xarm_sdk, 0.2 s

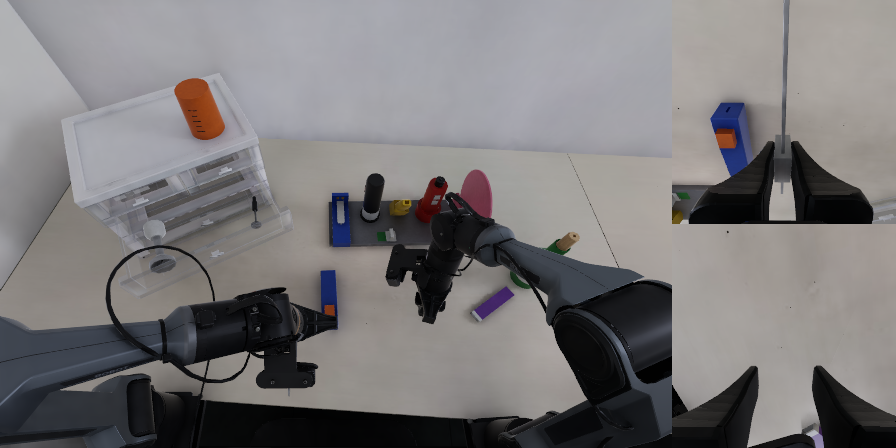R 234 -175 57, -22 -1 -98, 95 -25 -21, 42. L 154 85 115, 23 2 -97, -10 100 0, 11. Camera 3 -2 709, 53 3 -85, 7 -100 1
right.set_servo_cartesian([233.6, -175.4, 57.2, -168.0, 3.4, 76.0])
right.set_gripper_position(361)
left.set_servo_cartesian([153.6, 84.9, 114.8, -179.8, 13.4, -174.5])
left.set_gripper_position(99)

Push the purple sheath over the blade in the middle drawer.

right.set_servo_cartesian([243.9, -213.4, 61.5, -173.4, 6.1, 86.5])
right.set_gripper_position(371)
left.set_gripper_position(0)
